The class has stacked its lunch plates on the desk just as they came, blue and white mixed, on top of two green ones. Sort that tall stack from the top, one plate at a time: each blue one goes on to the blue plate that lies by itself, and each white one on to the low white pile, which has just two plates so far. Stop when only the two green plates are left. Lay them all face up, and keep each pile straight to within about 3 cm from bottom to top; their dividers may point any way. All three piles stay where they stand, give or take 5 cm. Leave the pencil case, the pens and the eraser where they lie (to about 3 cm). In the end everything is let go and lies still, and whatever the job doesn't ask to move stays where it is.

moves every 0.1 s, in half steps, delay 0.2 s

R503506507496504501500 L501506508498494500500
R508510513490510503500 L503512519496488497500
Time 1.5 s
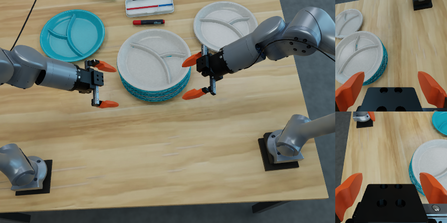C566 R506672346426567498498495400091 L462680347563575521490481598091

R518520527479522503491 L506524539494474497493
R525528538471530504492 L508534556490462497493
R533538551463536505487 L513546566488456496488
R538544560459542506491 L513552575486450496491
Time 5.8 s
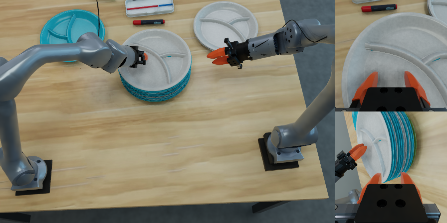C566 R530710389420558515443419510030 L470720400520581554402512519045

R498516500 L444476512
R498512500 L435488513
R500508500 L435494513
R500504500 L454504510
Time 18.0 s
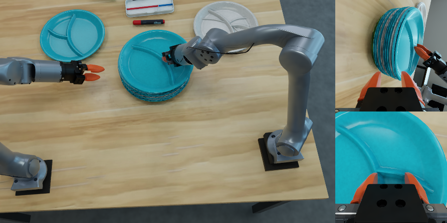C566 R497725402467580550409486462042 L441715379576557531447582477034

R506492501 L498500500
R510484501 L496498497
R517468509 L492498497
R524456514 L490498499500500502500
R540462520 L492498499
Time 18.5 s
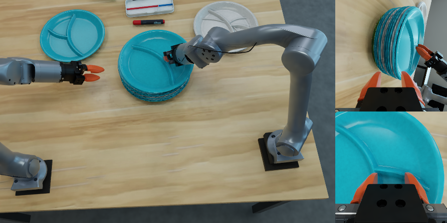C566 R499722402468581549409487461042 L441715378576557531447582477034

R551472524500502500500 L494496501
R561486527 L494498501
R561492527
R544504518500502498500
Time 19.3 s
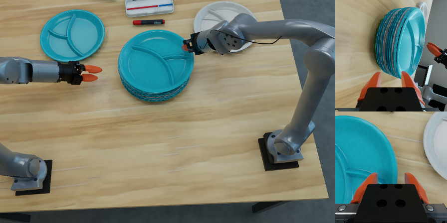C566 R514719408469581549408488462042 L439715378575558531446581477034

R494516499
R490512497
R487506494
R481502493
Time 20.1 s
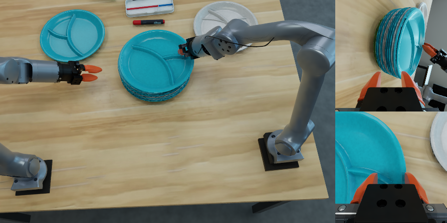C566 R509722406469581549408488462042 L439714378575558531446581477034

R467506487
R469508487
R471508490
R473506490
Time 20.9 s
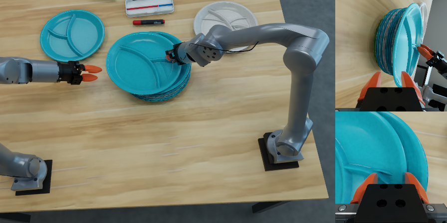C566 R499723402469581549408488462043 L439714378575558531446581477034

R502474502
R519464511
R532462517
R558468529
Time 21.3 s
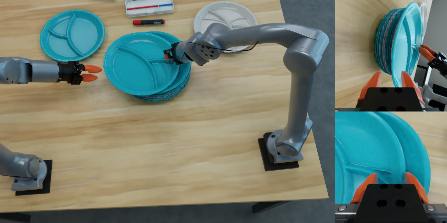C566 R500720402469582549408488462043 L439714378575558531446581477034

R577478537
R579488538
R568492532
R538494518
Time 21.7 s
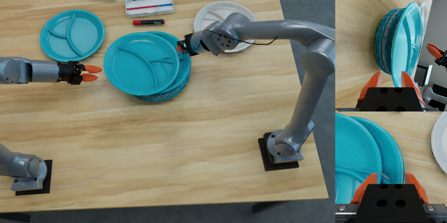C566 R513716408469582549409488461043 L439714378575558531446581477034

R513496508
hold
hold
hold
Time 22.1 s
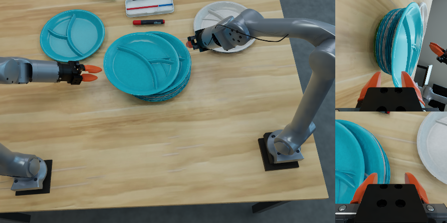C566 R518715410469581549408488462043 L439714378575558531446581477034

hold
L511506508502500502500
L524512518504500503500
L530520514502502502490
L531526509500502502490
L525522506498502500483
L520518503498502500487
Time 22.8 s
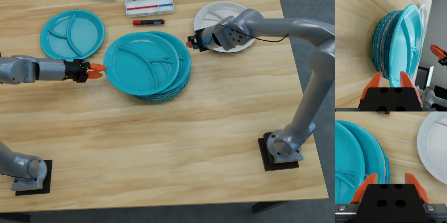C566 R518715410469581549408488462043 L444717382574559532445581479025

L512512502500500500481
L507508497500500500487
L505504497
L502504498
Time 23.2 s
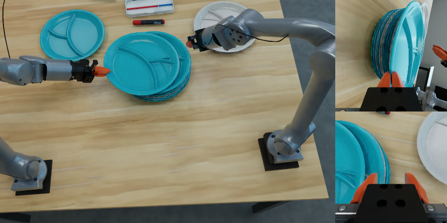C566 R518715410469581549408488462043 L446719383575558532446581479002

L502504498
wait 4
L498496498
L498490500
L490480501499498496498
L484470502501498494498
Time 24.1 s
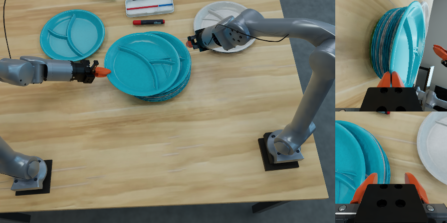C566 R518715410469581549408488462043 L447719382575559531445581478002

L461466517503496494498
L443466528503494494498
L418476549503490496498
L402484561504488499498
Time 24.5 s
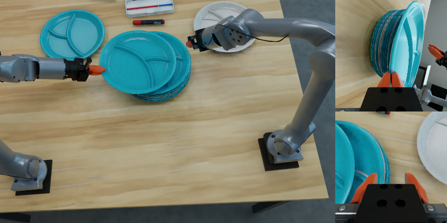C566 R518715410469581549408488462043 L440714383576556532449583477002

L391492569502486500498
L388496573500486500498
L388500573500486500498
L389502571502488500498
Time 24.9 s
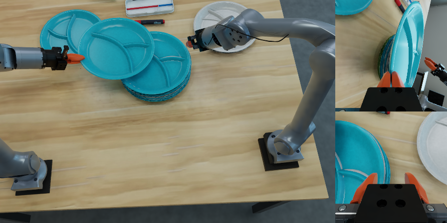C566 R518715410469581549408488462043 L420713395574556538451583474002

L393516567502488500498
L394530565500488500498
L400548560500488500498
L402558561500488500498
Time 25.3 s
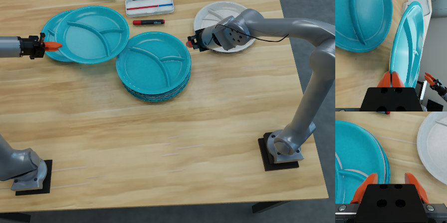C566 R518715410469581549408488462043 L398716409571556543452583470002

L409562556500490500498
L414562552500492500498
L433560541500494498498
L453556532500494498498
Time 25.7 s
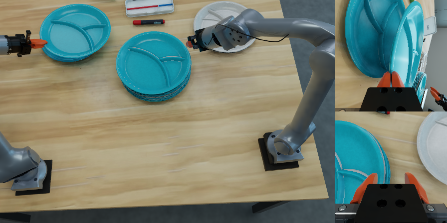C566 R518715410469581549408488462043 L380729420567557548454582467002

L479544521
L496532514
L506520511
L511510510
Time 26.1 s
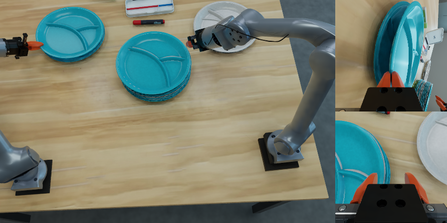C566 R518715410469581549408488462043 L375739425566556549455583466002

L507502507
L505498507
L501498506
L499498504
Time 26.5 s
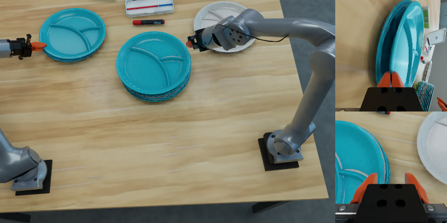C566 R518715410469581549408488462043 L376741426566556549455583466002

L498496502
L498496502
L498496502
L498496502
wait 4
R482508495 L500500500497500504514
R463516489 L500500500497500508506
R464532487 L502498498492500513506
R473540488 L501496496487502518500
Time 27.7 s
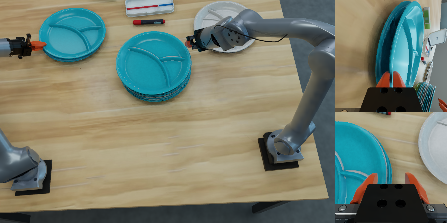C566 R514716409469581550408488463043 L376741427565558549453581465010

R487536490 L493488493487502520507
R493526493 L485486490487502522506
R493516495 L476478484487500518507
R491512493 L471472480492500513500
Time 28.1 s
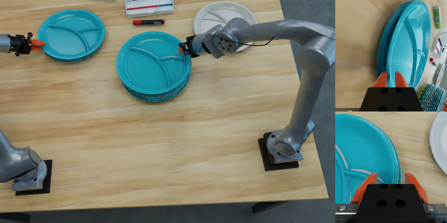C566 R510722408468581550408488462043 L374739424556572542442570457015

R483506491 L476468470497502506505
R477504491 L485466462
R473506488 L521468455500504498505
R474510486 L552468447503506494500
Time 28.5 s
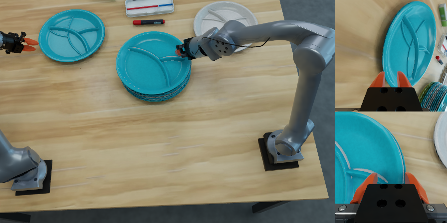C566 R507723407469581550408488462043 L370733419553576539438565456022

R472512484 L588468440503510492500
R474512486 L606470435503510492500
R476510486 L617470432505512491500
R477508489 L615468430505512491500
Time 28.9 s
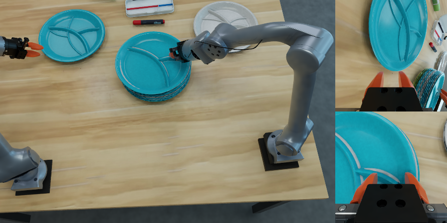C566 R502724404469581550408488462043 L386726407559571538440570461025

R481506489 L615470432503512492500
R483506491 L617470432505512493500
R495492495 L617470430505512491500
R506478501 L616470428505514491500
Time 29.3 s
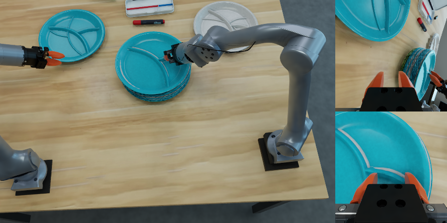C566 R497724403469581549408488462043 L410719393567565536443576469025

R521466509 L606478439505512493505
R534466515 L599484446505510493505
R555474524 L574498460503508496500
R568484530 L554510474500508498500
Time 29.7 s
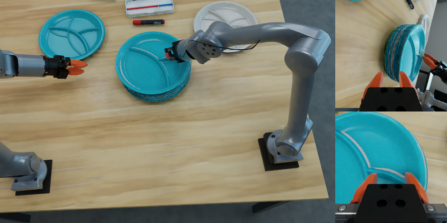C566 R501719404469581549408488462043 L432714381574559533446581476029

R567492528 L530514488
R555496522 L513516496
R531500513 L504510501
R510500503 L500506498
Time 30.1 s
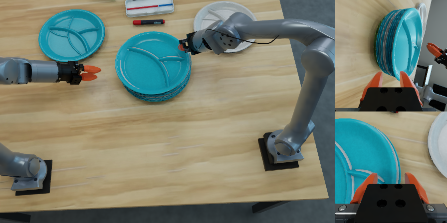C566 R513717409469581549409488461043 L439715379576558531447582478029

L500504500
L500504500
L500504500
L500504500
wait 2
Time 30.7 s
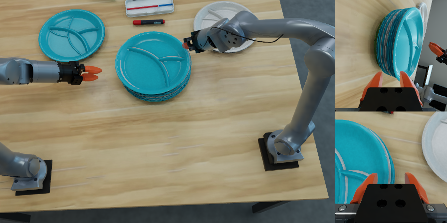C566 R514717409469581549408488462043 L439716379575558531446581478029

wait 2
R494504499 L498500500
R488506498 L496498501
R480518497 L494498501
R479526495 L492500501502498502500
R487528494 L494500501
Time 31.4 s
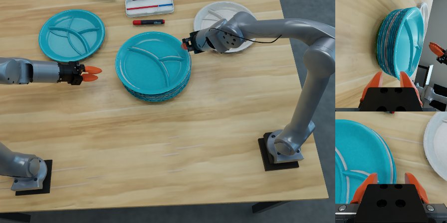C566 R512717409469581550408488462043 L439716379575558531446581478029

R495522495
R496520497
R494522497
R491516495
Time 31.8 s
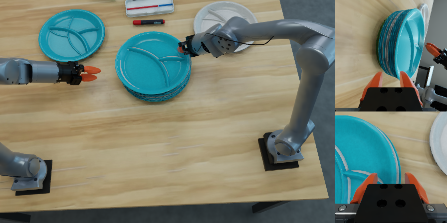C566 R510721408469581550408488462043 L438716379574559531445581478029

R489510492
R483504491
R479504491
R473506490
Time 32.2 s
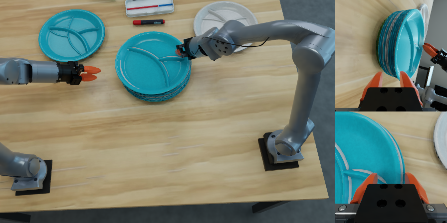C566 R508723407469581550408488462043 L438716379574559532445581478029

R469510487
R470512486
R472514486
R473510488
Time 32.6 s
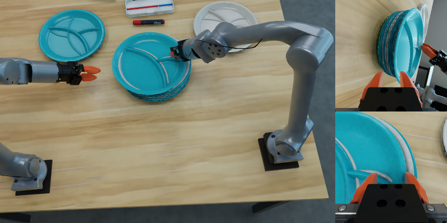C566 R502724405469581550408488462043 L438716379574559532445581478029

R473506488
R477504489
R481504491
R494492497
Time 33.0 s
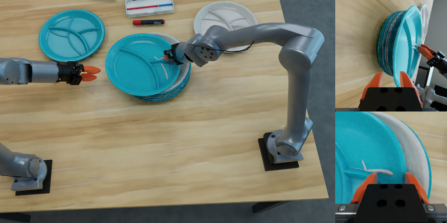C566 R497725403469581550408488462043 L438716379574559532445581478029

R504478501
R521468509
R534466517
R555474526
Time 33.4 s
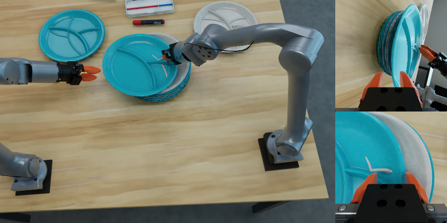C566 R498721403469581549408488462043 L438716379574559532445581478029

R570482530
R569492528
R557496526
R530500514
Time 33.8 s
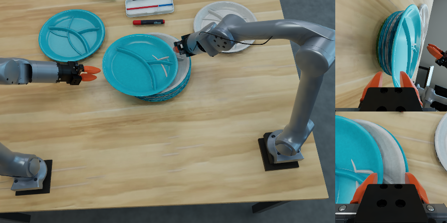C566 R510717408469581549408488461043 L438716379574559532445581478029

R511500506
hold
hold
L511508506
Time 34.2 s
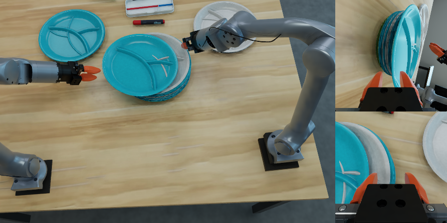C566 R514717410469581549408488462043 L438716379574559532445581478029

L523514511500502498500
L531522509498502498495
L531526507498502500495
L526522504500502500485
L520518503498502500487
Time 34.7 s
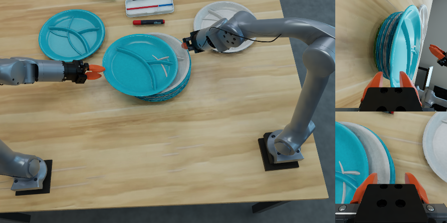C566 R514717410469581549408488462043 L443719382575558532446581478025

L512512500498502500481
L508506499500500500487
L504504499
L503504496
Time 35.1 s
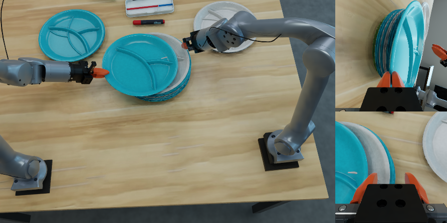C566 R514717410469581549408488462043 L445721383575558532446582479002

L503502496
L503502496
L503502496
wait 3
L498498500
L496492499
L490480501501500496498
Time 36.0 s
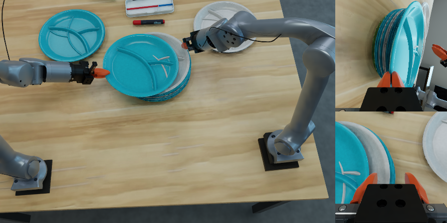C566 R514717410469581549408488462043 L445721382575558532446581478002

L484470502501498494498
L463464517503494494498
L445462528505494495498
L420468549505492497498
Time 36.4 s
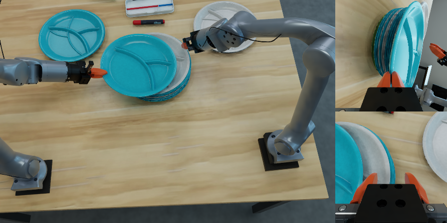C566 R514717410469581549408488462043 L442717381576557531448582477002

L404474563502488498498
L393482571502486500498
L390484573502486500498
L388492575500486500498
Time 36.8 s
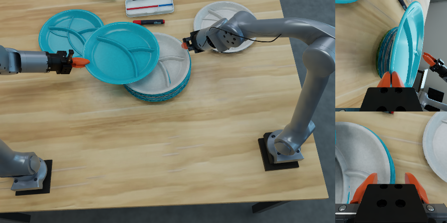C566 R514717410469581549408488462043 L424713391575555536450583475002

L390498575502488500498
L393516571502488500498
L395530568500488500498
L400546562500488500498
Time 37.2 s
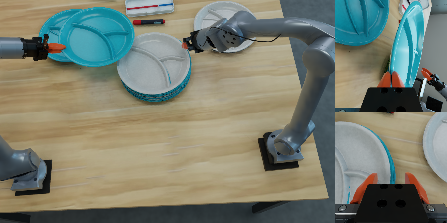C566 R514717410469581549408488462043 L403713406572556542452583472002

L402556561502488500498
L409562556500490500498
L416562552500490500498
L437558541500492500498
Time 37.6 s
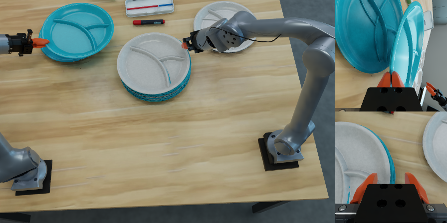C566 R514717410469581549408488462043 L384725418568556547454583468002

L453554534
L478542523
L494534515
L505520511
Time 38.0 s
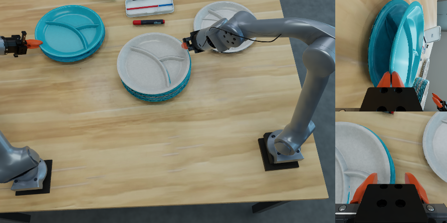C566 R514717410469581549408488462043 L375736424567556549455583466002

L509510509
L507502509
L505500507
L501498504
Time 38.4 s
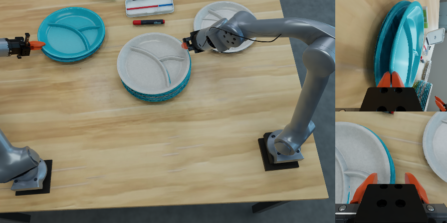C566 R514717410469581549408488462043 L376739426567556549455583466002

L499496504
L497496504
L497496504
L497496504
L497496504
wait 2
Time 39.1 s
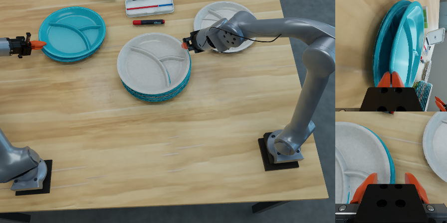C566 R514717410469581549408488462043 L376739426567556549455583466002

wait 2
R505498495495502505500 L500498500497498504514
R510498489492502511500 L500498500497498506506
R521496481485506518500 L500496498492500513506
R526496473478508525500 L495496495487500520500
R535494469473512532495 L489484492487502522508
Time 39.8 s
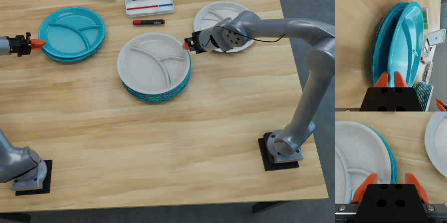C566 R515717407463582544409478464043 L376739426563561547451579463009

R541494466468514538495 L482480487485500522506
R546494464468514538494 L470472482490500517507
R545494466468516538500 L467468475494500511505
R543494466466514538500 L484468471500502512507
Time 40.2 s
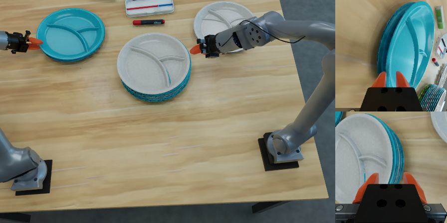C566 R521716398444577529417448479037 L373735423554574540440567457018

R545496466466514538500 L513466469506508515505
R539502471471514534495 L563470469511514520506
R530506476476514529495 L601474470515518524500
R516514484481510517500 L632474469516524529506
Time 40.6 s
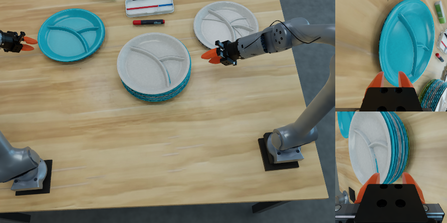C566 R528714390425564517435424501033 L375729417548578541431562462026

R505520493486506510500 L640474470520524531505
R496518497493502505500 L648474471520526531506
R496516499 L648476469520526531500
R496508499 L648476469520526529506
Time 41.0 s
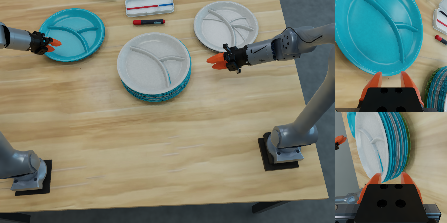C566 R530717388420558515443418511031 L402724412536582544414548483033

R498504498 L650476467520528529500
L646476471520526529506
L644478470518526529500
L621490475515522522500
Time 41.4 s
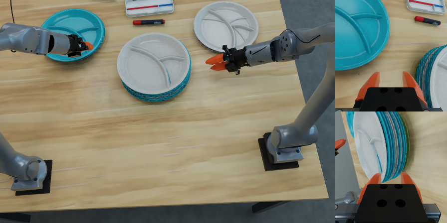C566 R530717388420558515443418511031 L431720406526582551404528504040

L596506478512516518500
L556518488506508511500
L533526493503504505500
L510522497
